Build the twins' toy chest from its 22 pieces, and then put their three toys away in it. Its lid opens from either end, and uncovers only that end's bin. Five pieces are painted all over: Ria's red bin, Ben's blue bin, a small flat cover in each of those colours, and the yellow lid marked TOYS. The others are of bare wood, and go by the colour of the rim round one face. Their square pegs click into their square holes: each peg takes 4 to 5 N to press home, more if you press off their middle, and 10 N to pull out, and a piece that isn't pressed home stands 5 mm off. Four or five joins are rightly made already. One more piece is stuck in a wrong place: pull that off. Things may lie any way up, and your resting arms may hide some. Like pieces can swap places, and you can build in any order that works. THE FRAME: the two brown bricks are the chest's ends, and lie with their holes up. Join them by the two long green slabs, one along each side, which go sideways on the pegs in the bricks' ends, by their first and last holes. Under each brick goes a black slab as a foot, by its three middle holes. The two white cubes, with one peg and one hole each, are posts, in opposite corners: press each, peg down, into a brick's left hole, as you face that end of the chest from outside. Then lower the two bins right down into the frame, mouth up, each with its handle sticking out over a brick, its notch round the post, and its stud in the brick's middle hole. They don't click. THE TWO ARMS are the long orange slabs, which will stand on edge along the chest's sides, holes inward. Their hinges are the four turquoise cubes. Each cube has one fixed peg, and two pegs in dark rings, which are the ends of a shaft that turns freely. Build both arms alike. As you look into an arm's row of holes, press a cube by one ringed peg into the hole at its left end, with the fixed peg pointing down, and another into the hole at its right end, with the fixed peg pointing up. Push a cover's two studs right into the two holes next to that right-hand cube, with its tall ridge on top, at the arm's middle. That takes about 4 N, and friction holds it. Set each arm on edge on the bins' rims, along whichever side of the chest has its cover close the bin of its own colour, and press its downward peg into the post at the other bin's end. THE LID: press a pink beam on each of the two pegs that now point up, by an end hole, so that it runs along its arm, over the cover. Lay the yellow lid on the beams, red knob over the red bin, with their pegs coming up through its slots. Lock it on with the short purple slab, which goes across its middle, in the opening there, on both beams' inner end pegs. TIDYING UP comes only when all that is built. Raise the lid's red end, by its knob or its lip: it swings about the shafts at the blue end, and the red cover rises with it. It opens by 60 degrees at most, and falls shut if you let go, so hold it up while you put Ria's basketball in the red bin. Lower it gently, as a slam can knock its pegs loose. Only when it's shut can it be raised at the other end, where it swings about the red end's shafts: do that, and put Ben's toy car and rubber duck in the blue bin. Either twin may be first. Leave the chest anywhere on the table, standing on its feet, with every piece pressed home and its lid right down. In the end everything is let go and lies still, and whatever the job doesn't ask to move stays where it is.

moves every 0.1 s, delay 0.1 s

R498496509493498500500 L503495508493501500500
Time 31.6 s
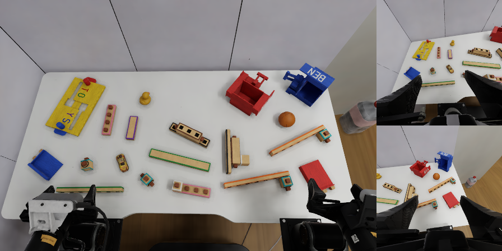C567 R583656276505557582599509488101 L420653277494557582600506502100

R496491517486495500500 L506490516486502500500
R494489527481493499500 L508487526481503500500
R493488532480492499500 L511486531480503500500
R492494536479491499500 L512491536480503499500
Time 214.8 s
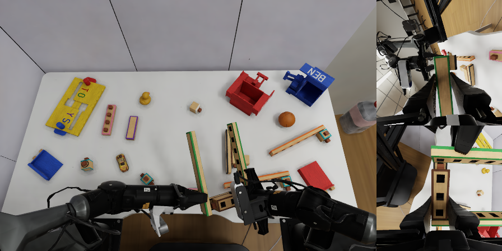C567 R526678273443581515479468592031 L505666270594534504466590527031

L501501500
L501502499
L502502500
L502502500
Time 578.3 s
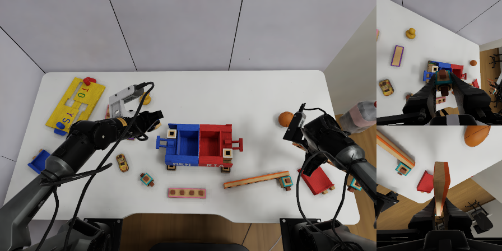C567 R594678302539592502552476582016 L469660325541578548585448513030

R488487502509507507490 L524474487505500487490
R486487502510508508490 L525471484505501486490
R483485502512510510490 L529466481505502483490
R486488503509507508490 L522473486503501487490
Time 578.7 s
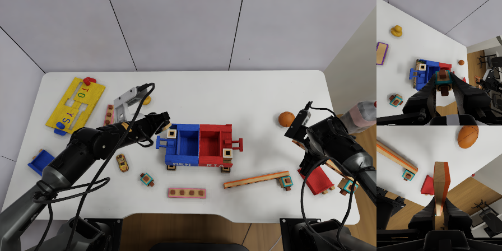C567 R591676301533594506561474575016 L477652321550570551577437510030

R484487503509506509490 L520473484503501487490
R482485503510506510490 L521470480502501485490
R478483502512508512490 L524464477503502482490
R473482502513508514490 L524462474502502481490
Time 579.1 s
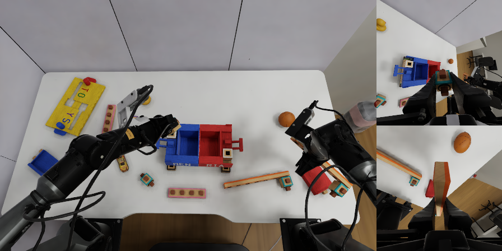C567 R587673300525596511569474568016 L484645316560561551568427507030

R470481501513508516490 L522462473501503481490
R473483502511507514490 L516469477501502484490
R469482503512506516490 L514476483500502487490
R463480503514505518490 L514480487500502488490
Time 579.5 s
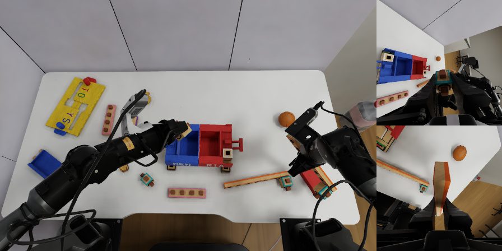C567 R579670298513597518577478559016 L491635309571550550555417505030

R457477505516504521490 L511485492500501491490
R453476508517503523490 L506488495501501494490
R452476512517501524490 L502492497502500497490
R451475513516500524490 L501493497502500498490
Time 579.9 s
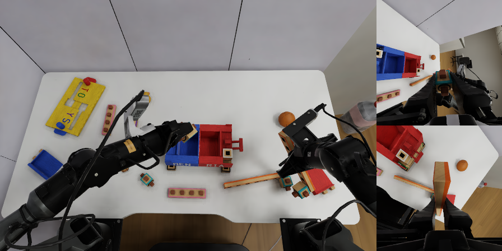C567 R567666298496595530583487553016 L494632307574545549549413506030

R464480511512500517490 L501493498502500498490
R464479511512499517490 L501493498503500498490
R461477512514498519490 L501493498503501498490
R468479512513498516490 L500493498503501498490
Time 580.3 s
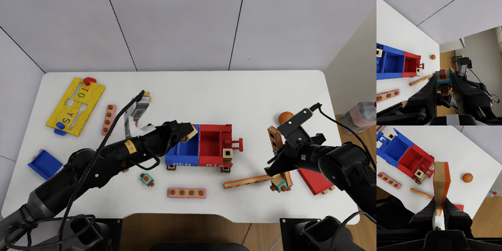C567 R556662300479590539585496553016 L495632307574545549549413506030

R464477512512498518490 L500493498503501498490
R461474512513498519490 L500494499
R465476511511499517490 L500494499
R463474512512498519490 L499494499
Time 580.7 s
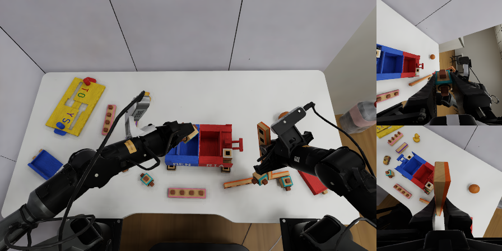C567 R545658302465582546583505555016 L495632306575545548549413505030

R460473512512498520490 L499495499
R465476510511498518490 L499495499
R462475511511498519490 L499495499
R459475512511498520490 L499495499
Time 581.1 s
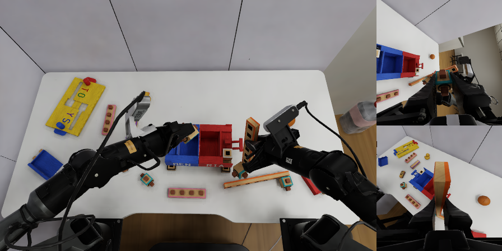C567 R534654304451571552580513558016 L495632306575544548549413504030

R464476511510498518490 L499495499
R462476512510498519490 L499495499
R459476512511498520490 L499495499
R463478511510498518490 L499494499
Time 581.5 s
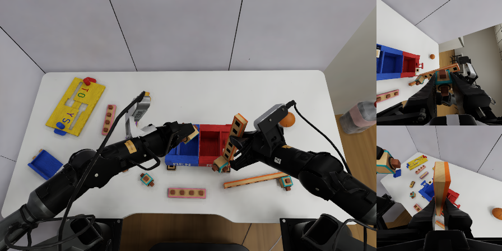C567 R522651307439558554576522561016 L495632306575544548549413504030

R461478510511499519490 L499495500
R459479510511498520490 L500496500
R466481509510499518490 L500497500
R469483509509499517490 L500498500
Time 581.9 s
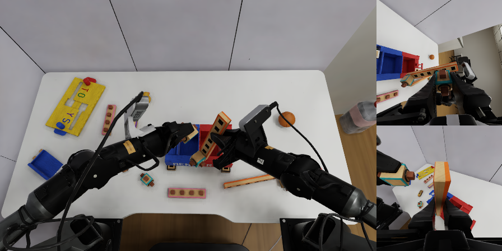C567 R510649309430544556570529565016 L495631306576544549548412504030

R472486507509499516490 L500498500
R472488505510498515490 L500498500
R479487504509498512490 L500498500
R484488505507499511490 L500498500
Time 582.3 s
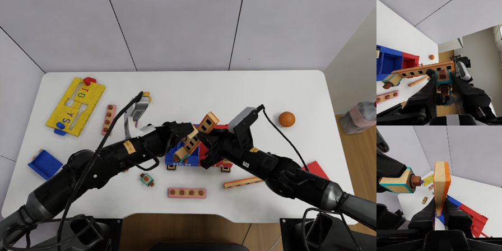C567 R501650310424532557565533568016 L495631306576543549548412504030

R487489504506500510490 L499498500
R487490502506500508490 L499498500
R488490502506500507490 L500498500
R490489503506500507490 L500498500
